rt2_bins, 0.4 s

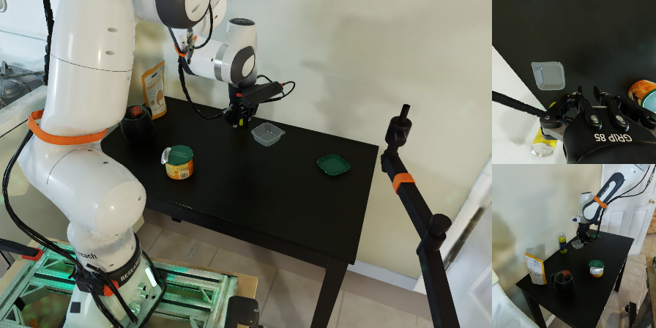R 572 -141 96, 3 0 -100, -78 62 -2, 34. Camera -369 -355 792, 73 15 -66, 21 -98 1

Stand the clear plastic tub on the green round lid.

0 144 106 115 129 127 134 156
